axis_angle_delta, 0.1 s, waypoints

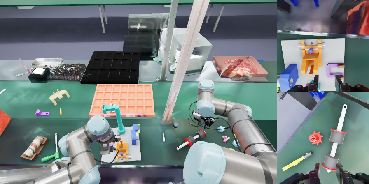R 438 -365 153, -18 -20 -96, 66 70 -27, 36. L 296 187 170, 22 1 -97, -10 99 -1, 35. Camera -59 10 974, 68 4 -73, 5 -100 0

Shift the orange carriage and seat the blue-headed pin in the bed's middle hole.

right position: 0.4 0.0 -1.5; rotation: -0.31 0.54 -0.78 3.4; gripper: 3.6
left position: -0.3 -1.2 -1.5; rotation: -0.11 0.95 0.30 0.5; gripper: 3.5
